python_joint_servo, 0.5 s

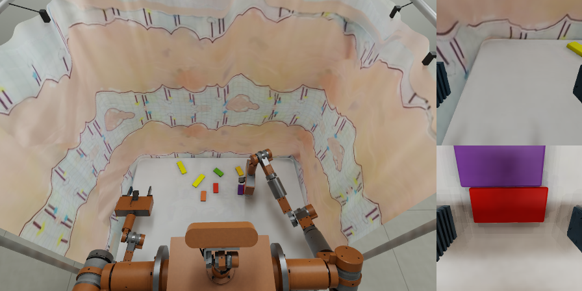R joints 142 -89 -117 -62 23 110 -58, 506 -171 36, 0 0 -100, 99 -13 0, 79. L joints -65 -88 103 -129 21 37 -18, 462 388 113, 93 -1 -38, -1 -100 1, 88. Camera -118 19 1336, 57 -2 -82, -2 -100 1
right.servo_j([2.486, -1.555, -2.043, -1.089, 0.407, 1.915, -1.007])
right.gripper.move(0.079)
left.servo_j([-1.130, -1.543, 1.798, -2.245, 0.364, 0.650, -0.307])
left.gripper.move(0.088)

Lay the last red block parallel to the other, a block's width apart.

right.servo_j([2.466, -1.554, -2.054, -1.056, 0.403, 1.861, -1.023])
right.gripper.move(0.035)
left.servo_j([-1.126, -1.541, 1.796, -2.242, 0.362, 0.646, -0.308])
